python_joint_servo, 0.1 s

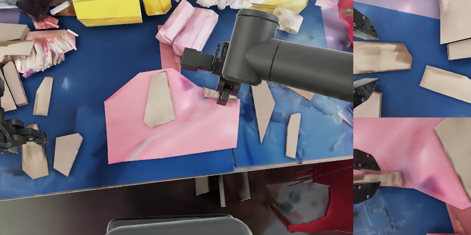R joints -96 -30 109 -94 -61 68 29, 471 -143 29, 0 0 -100, 97 -26 0, 21. L joints -77 83 -95 -106 148 47 60, 321 390 23, 0 0 -100, 26 -97 0, 72. Camera 149 1 854, 29 -1 -96, 0 -100 1
right.servo_j([-1.678, -0.527, 1.907, -1.634, -1.059, 1.188, 0.502])
right.gripper.move(0.021)
left.servo_j([-1.346, 1.448, -1.662, -1.851, 2.577, 0.817, 1.040])
left.gripper.move(0.072)

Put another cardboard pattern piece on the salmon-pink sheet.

right.servo_j([-1.679, -0.527, 1.914, -1.634, -1.052, 1.177, 0.509])
right.gripper.move(0.014)
left.servo_j([-1.342, 1.451, -1.664, -1.850, 2.574, 0.812, 1.035])
left.gripper.move(0.073)
